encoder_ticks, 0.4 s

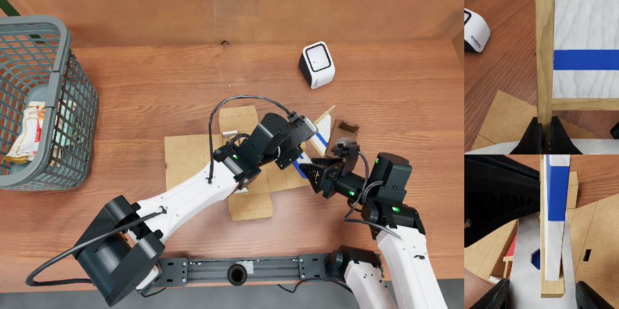R joints -13 53 25 -22 -51 -6, 249 -170 145, 59 67 -46, 43 -74 -52, 44. L joints -47 100 64 3 8 6, 312 -144 170, 44 -73 -53, -86 -51 -1, 7. Camera 60 30 793, 33 -1 -95, -3 -100 0
1900,2649,2328,1800,1466,1982,44,1513,3188,2781,2082,2136,2118,7

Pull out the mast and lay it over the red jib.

1904,2660,2317,1783,1469,1980,0,1512,3174,2798,2095,2139,2117,0
